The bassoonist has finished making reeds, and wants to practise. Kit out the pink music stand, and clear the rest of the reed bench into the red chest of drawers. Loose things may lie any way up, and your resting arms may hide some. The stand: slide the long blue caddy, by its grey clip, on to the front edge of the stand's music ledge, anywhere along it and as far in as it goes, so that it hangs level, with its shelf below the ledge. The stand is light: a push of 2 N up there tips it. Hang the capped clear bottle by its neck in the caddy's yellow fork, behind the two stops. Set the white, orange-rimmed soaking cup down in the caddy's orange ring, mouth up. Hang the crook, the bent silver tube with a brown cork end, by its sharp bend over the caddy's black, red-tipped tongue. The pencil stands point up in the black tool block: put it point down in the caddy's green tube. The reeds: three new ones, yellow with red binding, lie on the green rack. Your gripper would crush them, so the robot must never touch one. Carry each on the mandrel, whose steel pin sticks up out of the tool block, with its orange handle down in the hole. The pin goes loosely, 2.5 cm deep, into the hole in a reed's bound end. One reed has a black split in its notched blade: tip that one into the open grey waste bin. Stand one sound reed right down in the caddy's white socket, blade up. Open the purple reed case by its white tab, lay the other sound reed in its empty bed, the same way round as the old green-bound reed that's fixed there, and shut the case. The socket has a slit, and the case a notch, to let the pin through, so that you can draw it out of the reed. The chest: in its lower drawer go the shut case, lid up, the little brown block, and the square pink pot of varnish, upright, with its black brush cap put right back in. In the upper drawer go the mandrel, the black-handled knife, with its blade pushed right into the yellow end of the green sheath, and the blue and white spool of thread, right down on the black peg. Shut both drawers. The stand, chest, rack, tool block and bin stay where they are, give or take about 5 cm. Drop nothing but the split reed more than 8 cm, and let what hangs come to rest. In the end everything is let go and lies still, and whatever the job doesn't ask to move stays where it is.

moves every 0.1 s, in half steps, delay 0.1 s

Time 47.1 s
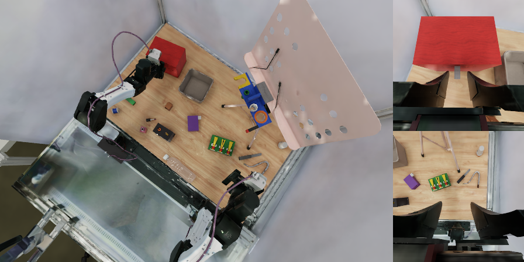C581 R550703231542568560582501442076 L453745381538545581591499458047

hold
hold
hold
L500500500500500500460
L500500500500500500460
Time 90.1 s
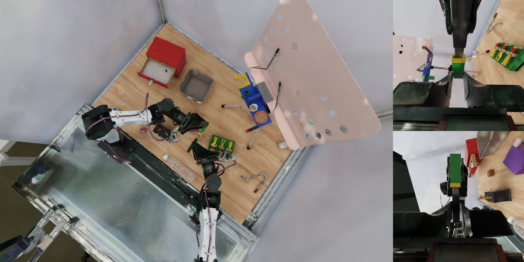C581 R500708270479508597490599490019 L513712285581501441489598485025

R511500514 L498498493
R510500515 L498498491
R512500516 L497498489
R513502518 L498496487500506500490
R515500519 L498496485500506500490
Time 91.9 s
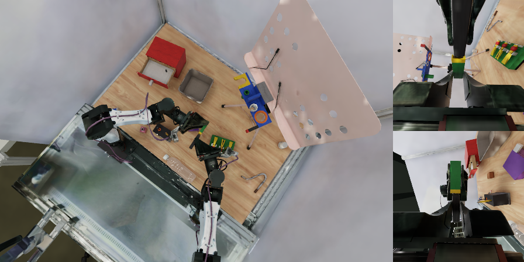C581 R502709274477508597490599490019 L513713286582501442488598485025

R513508520493496502490 L498492487501506496490
R510506515493498502490 L498492487501506496490
R509506513493502502490 L496492484501508496490
R507506510493504502490 L497492482501508498490
R509506511493504502490 L497492482501510498490
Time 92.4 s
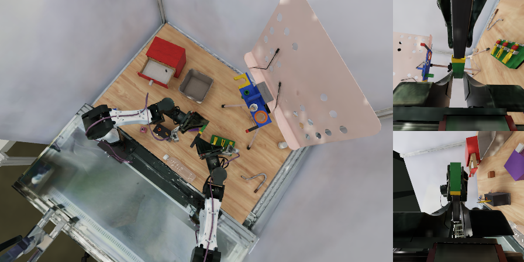C581 R503709276473507596490599490019 L513713287582501443488598485025

R509506511491504502490 L497494482501510498490
R509506511491504502490 L497494482501510498490
R509506511491506502490 L497492482501510498490
R507506510491506502490 L497492482499510498490
R509506511491506502518 L497492482501510498490
R509506511491506502518 L497494482501510498490
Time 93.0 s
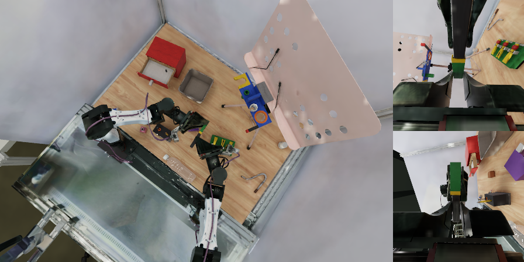C581 R503709276473507596490599490019 L513713287582501443488598485025

R509506511491506502517 L497494482501510498490
R510500509494506500500
R510496509496506501500 L503502511497494503490
R508496509496506501500 L503502511497496503490
R508496509498506501500 L503502511
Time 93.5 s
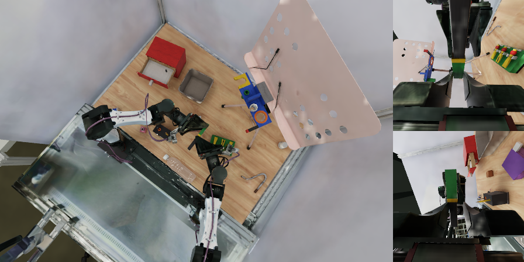C581 R503711276472509596490599488036 L512711283578500438490599487025

R512494495498506501500 L503502511
R515494484498506501500 L503502511
R521490456496506501500 L503502511
R526490433496506499500 L503504511497494503490
R529496423489502486500 L504504514499494504490
R528510425480496475500 L504504514499494504490
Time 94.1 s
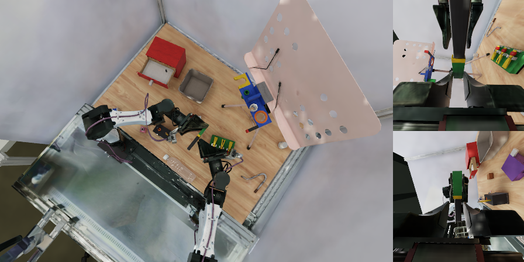C581 R508706270478507597491599491036 L512711283578499437490599486025

R528526441468494468500 L504490528488488505490
R527518452463492462500 L506474543480482505490
R522510452465488456500 L498462556467474505490
R523510450465488454500 L490450568459466505490
R525518449463488454500 L481446578453460505490
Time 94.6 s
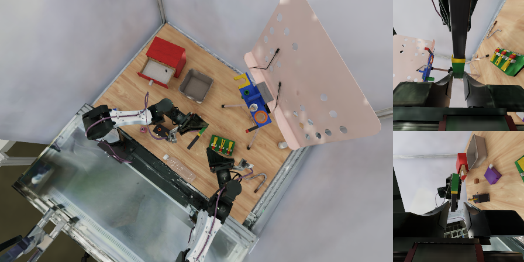C581 R517705261484523596512597479036 L512709284579496439487597478025

R524520447463490454500 L473448578449458504490
R524518447465490454500 L469454578447456503490
R525512445465490454500 L471464579444456505490
R530510446466492453500 L471470579444454505490
R536510448466496453500 L470472581443454504490
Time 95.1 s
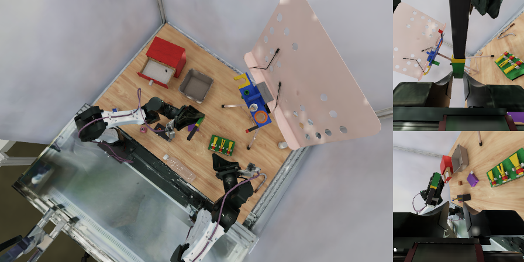C581 R525705254491543590539584463036 L508701293588485456491587451025

R537510446466496453500 L468476580443452502490
R539510445467498451500 L466478582443452502490
R541506445467498451500 L466482582443452502490
R543506446467498451500 L463486583443452502490
R545502445467500451500 L463496583443452504490
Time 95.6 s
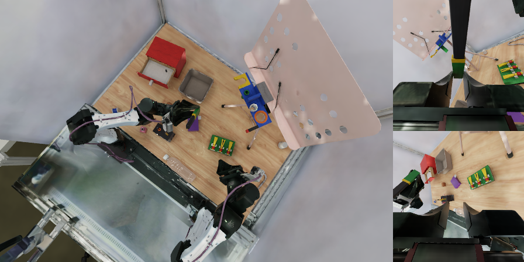C581 R533705247505557582562562452036 L504695300595476479501569428025

R547500445467500451500 L463508583442452506490
R547498445467500451500 L463514583441452508490
R549496446469500449500 L463518583441450508490
R551496446469502449500 L462520581440450507490
R551494446469502449500 L460522580441450508490
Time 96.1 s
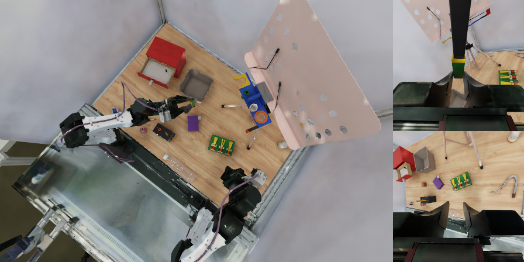C581 R541704240522566572577533446036 L499691309597474505516545412025

R549488448471502450500 L459522576442452506490
R544484448474502453500 L458518573443452504490
R530484461481502465500 L458512571445452503490
R517486472488502478500 L458504571446452501490
R508488481493502488500 L457496569448452499490
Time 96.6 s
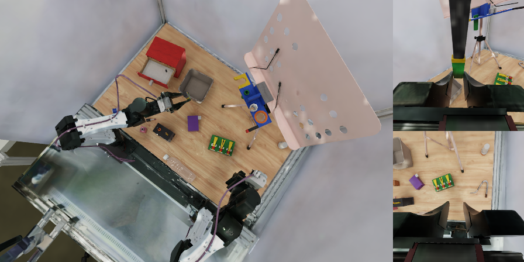C581 R550704233539568562582505443036 L494696318594485532534517407025

R502488486496502493500 L455494568449450497490
R497488489 L453498568451450498490
R497488489 L451504567450450500490
R496488491 L450508564450450500490
R495488490 L448508564450450500490
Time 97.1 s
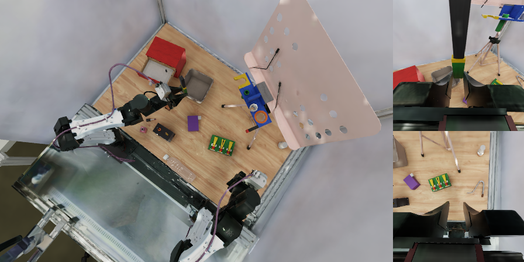C581 R551704232541568560582501442036 L490696326585498553553490415025

R494488492 L447510561452450501490
R494488492 L447512560452450501490
R494488492 L450520558452450501490
R494488492 L452528557451450502490
R494488492 L452538557451450504490
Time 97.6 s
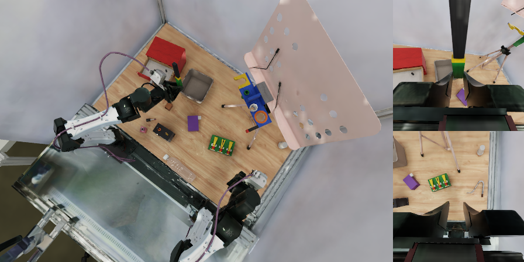C581 R551704232542568560582501442036 L484696333572514568568467435025

R494488492 L450542556450450506490
R493490494 L449542554452450507490
R495490494 L447538551452450507490
R495492494 L449540547452450507490
R495492494 L447542545454452507490
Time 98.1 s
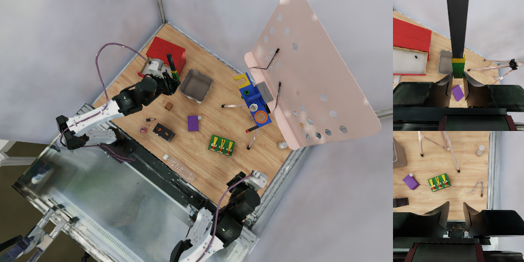C581 R551704232542568560581501442036 L480701341556536575580452463025

R495492494 L446544542454452507490
R495492496 L444546542454452507490
R495492494 L445546540454452507490
R495492496 L446546536454454507490
R495494496 L447548530454454507490
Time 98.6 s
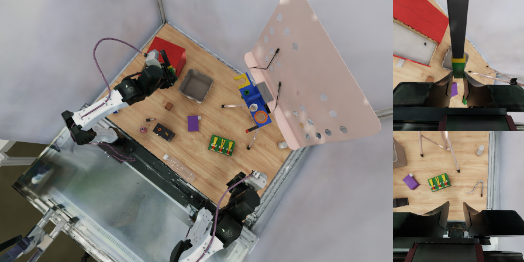C581 R551704231542568560581501442036 L475707348539557573584446497025

R497494497 L448550527454456509490
R497494497 L449550525454456509490
R497494497 L450552523452458509490
R497494497 L448550520454460507490
R497494497 L450546514460462509490
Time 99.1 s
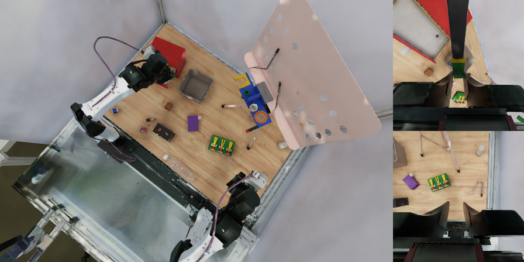C581 R551703231542568560581500442036 L470715355523577560579450534025

R497494497 L454540509466468511490
R498496499 L462528503476478510490
L463522504480480511490
L463520504482482511490
L464520508482482511490
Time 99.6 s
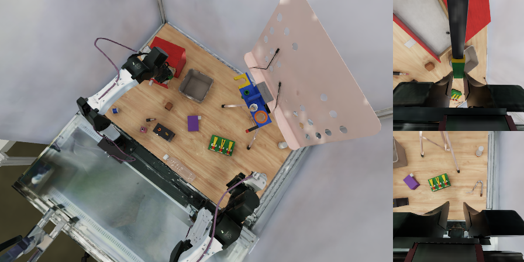C581 R550703231543567560581500442036 L468719356517585550574456550025

L464526510480480511490
L462528510480480511490
L462524508484484512490
L465516504488488511490
L468510501492492512490
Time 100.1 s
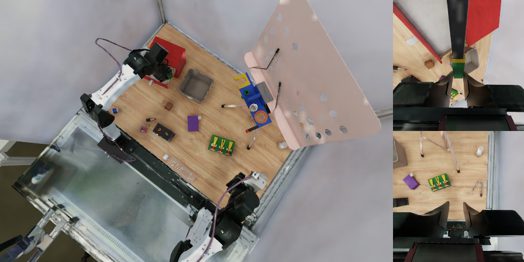C581 R550703231543567560582500442036 L467722357513589543570461560025

L470506502495494511490
L472506504497494512490
L472508504496494513490
L469510506498494514490
L469508506498494514490
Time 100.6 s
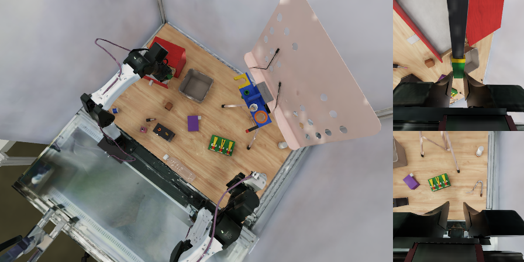C581 R550703231543567560582500442036 L466722357513590542569461561025

L469510506498496514490
L470510504498496514490
L469510506498496514490
L469510506498494514490
L470510504498494514490
L470510504498496514490
L469510506498496514490
L470510504498496514490
L470510504498496514490
L470510504498496514490
L469510506498496514490
L470510504498496514490
L471508506499496512490
L475508507499496512490
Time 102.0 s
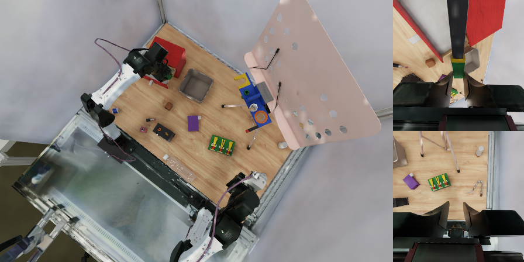C581 R550703231543568560582500442036 L466722357513590541569462562025

L475508507499496512490
L476506505499496510490
L477506506501496511490
L477504506501496511490
L477504506501496511490
L471518512488486511490
L465534519476476510490
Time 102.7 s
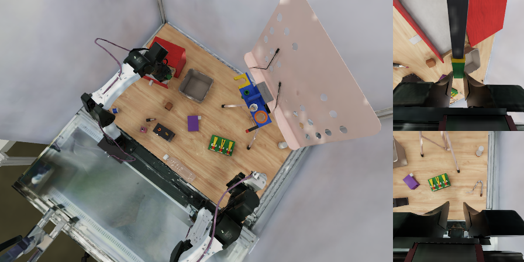C581 R550703231543568560582500442036 L466723357512591541569463562025

L460548524464466510490
L455558518456462508490
L458556507456462508490
L463546498460468507490
L469536491465472506490
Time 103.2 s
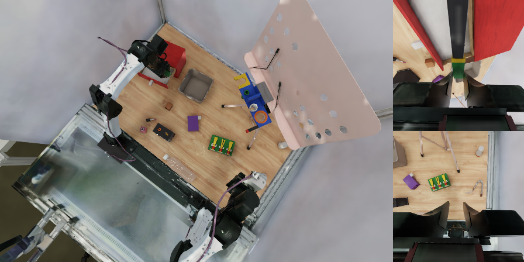C581 R550703231543568560582500442036 L462731363505597525556477580025

L474524490473480507490
L474522488477482508490
L474520488479486508490
L474522490479486508490
L471524493479486508490
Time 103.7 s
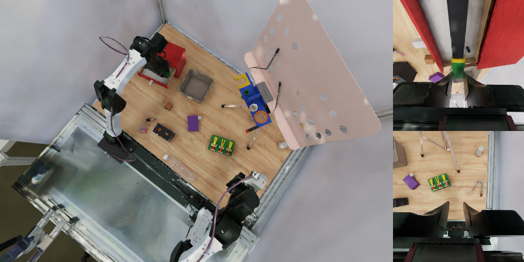C581 R550703231543568560582500442036 L461735364504599513547486587025

L471524493479484508490
L471520492481486509490
L474514488485490508490
L477508487487494509490
L477506487489496509490
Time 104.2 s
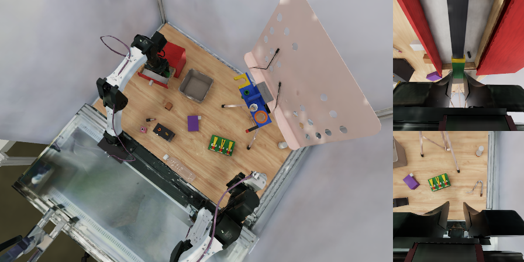C581 R550703231543568560582500442036 L460738365504600508541491591025

L477506487491496510490
L476506489491498510490
L476506489491498510490
L477506487491498510490
L476508489491498510490
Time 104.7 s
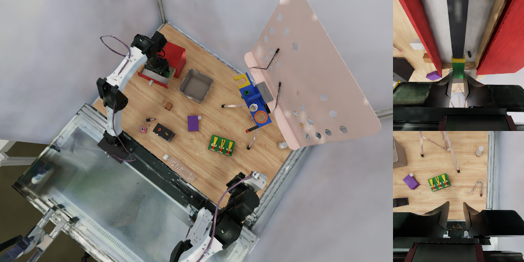C581 R550703231543568560582500442036 L460738365504600507540492591025

L476508489491498510490
L477508487491498510490
L476508489491498510490
L476508489491498510490
L477508487491498510490
L476508489491498510490
L476508489491498510490
L477508487491498510490
L476508489491498510490
L476506489491498510490
L476508489491498510490
L476508489491498510490
L476508489491498510490
L476508489491498510490
L476508489491498510490
L476508489491498510490
L476506489491498510490
L478506489493498508490
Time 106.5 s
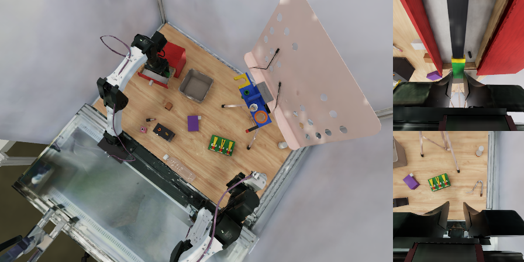C581 R550703231543568560582500442036 L460739365503600506540493591025

L484504491496498507490
L488502492
L488502492
L488502492
L488502492
L488502492
L488502492
L487502494
L489502495
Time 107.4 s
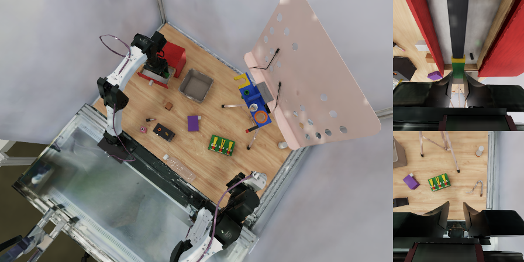C581 R550703231543568560582500442036 L458739364501600504540496592025

L489502495
L489502495
L489502495
L489502495
L489502495
L489502495
L489502495
L489502495
L491502495
L493502496
L495500496
L495500496
L494518498498502501490
L492530498
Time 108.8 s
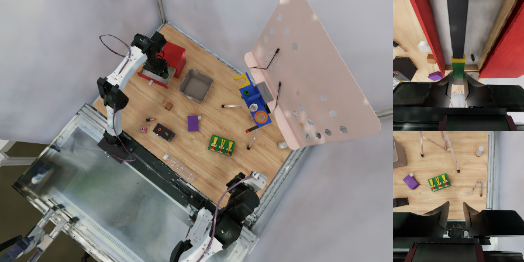C581 R550703231543568560582500442036 L458739364500600503540497592025

L494534500
L498528506501502498490
L502516513504504495490
L505514512504504495490
L504516509503504497490
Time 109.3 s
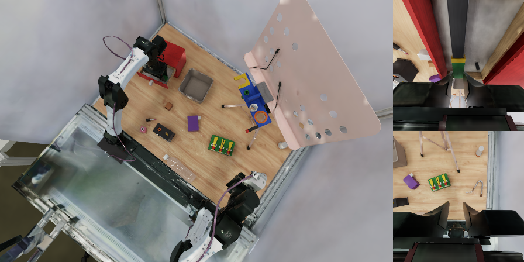C581 R550703231543568560582500442036 L456746363498600500539501592025

L505514506503506497490
L505516504503506497490
L505516504501506496490
L505516504503506497490
L505508506503506497490
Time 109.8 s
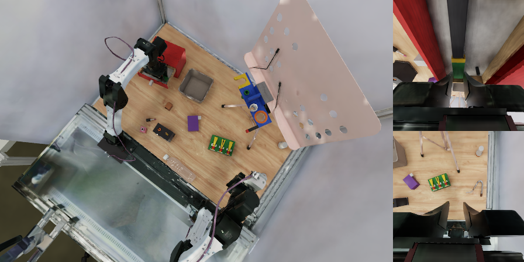C581 R550703231543568560582500442036 L456749363497600499538502592025

L505506504503506497490
L505500504503506497490
L505500504503506497490
L503500503503506497490
L503500503503506497490
L503500503503506497490
L503498503503506497490
L503500503501506496490
L502500501501506496516
L502498501501504496516
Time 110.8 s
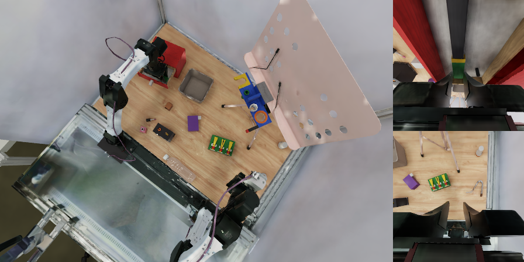C581 R550703231543568560581500442036 L456750363498600500539501592025

L502498501501504496515
L504498501
L504498501
L504498501
hold
L502480501
L502462501
L502434499501502496519
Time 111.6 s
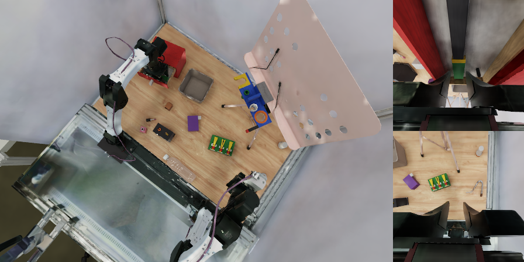C581 R550703231543568560581500442036 L456750364498600500540501592039

L501408496501502496519
L482422468496512499513
L460452436491520504500
L454482428486520506500
L447478426487530502500
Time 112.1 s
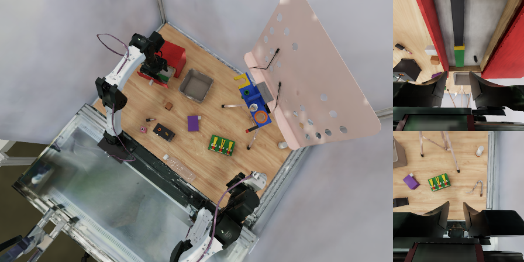C581 R550703231543568560581500442036 L454739361499600501544500590058

L449468433492542500500
L443476431490552499500
L442480433488556499500
L444484436488560499500
L445488438486560498500
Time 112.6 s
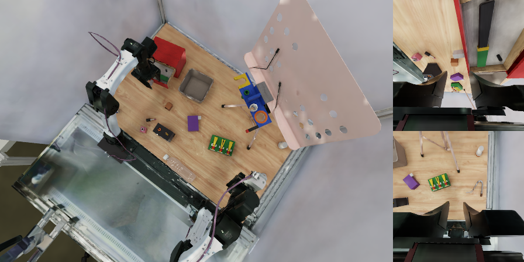C581 R550703231543568560581500442036 L443737349495600494566507575058

L447490441486562498500
L448490443486562498500
L447492447486562498500
L447492447486562498500
L446494451485562500500
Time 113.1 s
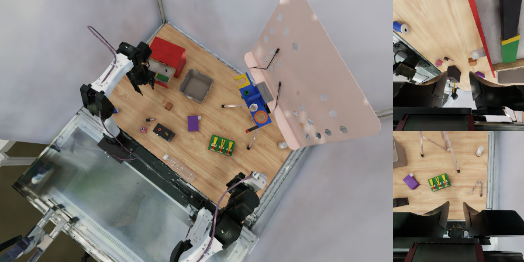C581 R550703231543568560581500442036 L434738340493599488587512548058

L445494453487562500500
L445496455487562502500
L442496456487562502500
L443496460489562503500
L442498462489562503500
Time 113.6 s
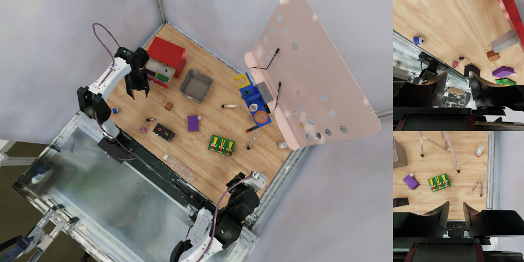C581 R550703231543568560581500442036 L427740333488598483597515518058

L444500465489562503500
L445500467489562501500
L448502472489562501500
L451504475489562501500
L452506478489562501500
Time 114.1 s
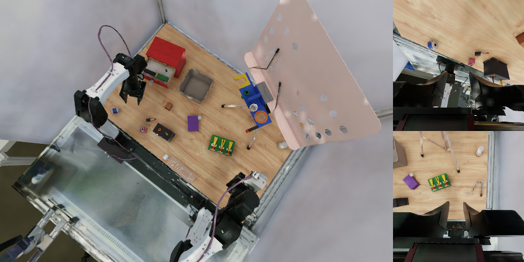C581 R550703231543568560581500442036 L416741325480596480597516480058

L454508478489562501500
L456508481490562499500
L455508483492562500500
L458508486492564500500
L460510486492564500500
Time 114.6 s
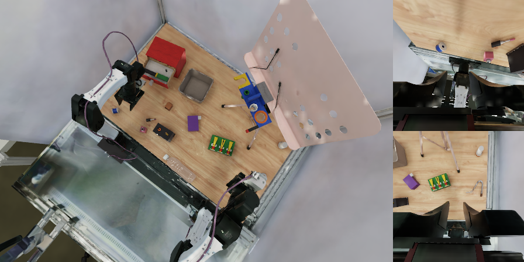C581 R550703231543568560581500442036 L407744319473594480585514449058

L464510489489566501500
L464512489489564501500
L464514494489564501500
L464516494489564501500
L467516499489564501500
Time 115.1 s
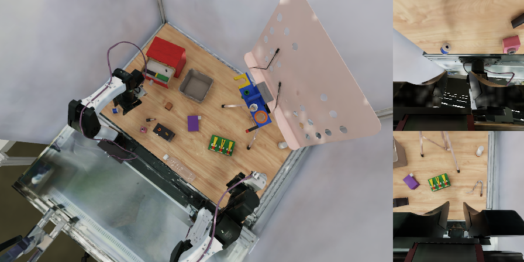C581 R550703231543568560581500442036 L401747316468593483566509425058

L470518504489566501500
L474522511489566501500
L475524515489566501500
L487528530489560501500
L496528541491552502500
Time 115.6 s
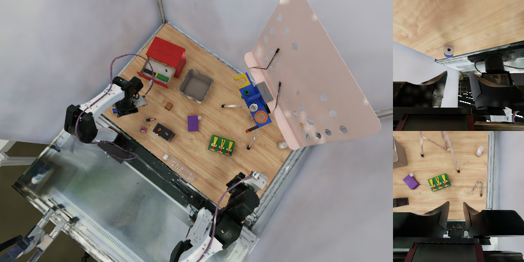C581 R550703231543568560581500442036 L394751314463592488536503407058

L505524541496540501500
L502528530495528503500
L495530517495518503500
L493528510496512505500
L493526508497510503500
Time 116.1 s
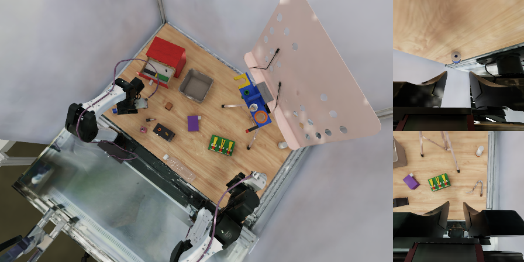C581 R550703231543568560581500442036 L394755319462592494519501402058

L494524507497506503500
L492524506497506503500
L490522505497504503500
L491520504497504503500
L493514504
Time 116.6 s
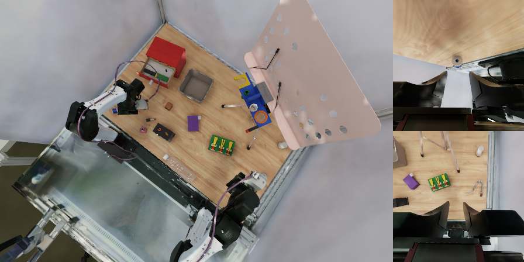C581 R550703231543568560581500442036 L393759320462592495517501401058

L495508503496504505500
L496506501496502505500
L496504499496502505500
L496504499496502505500
L496504499496502505500
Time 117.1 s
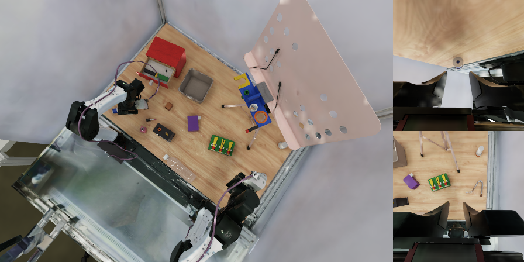C581 R550703231543568560581500442036 L393760320462592495516502401058

L496504499496502505500
L496504499496502505500
L488518499497500503500
L482530497
L478536498498498501500
L485528502
L490524507500498500500
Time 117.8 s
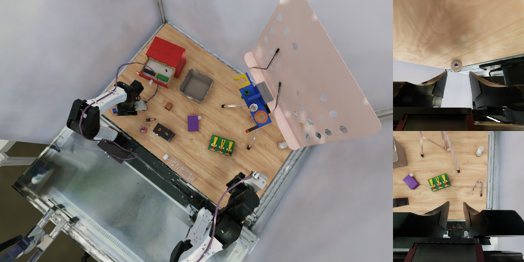C581 R550703231543568560581500442036 L390764319460591493518500402058

L492520506
L491520504
L489520501
L491518504
L491518502
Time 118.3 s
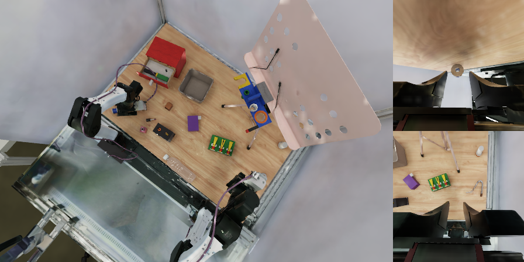C581 R550703231543568560581500442036 L389768320461592492519500402058

L491518502
L493512502
L495508503
L497504503
hold
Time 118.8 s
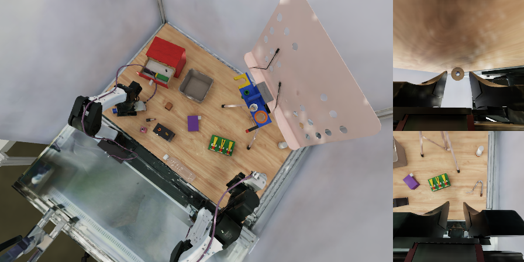C581 R550703231543568560581500442036 L388770320461592493519501402058

hold
hold
L497500497
L497500497
hold
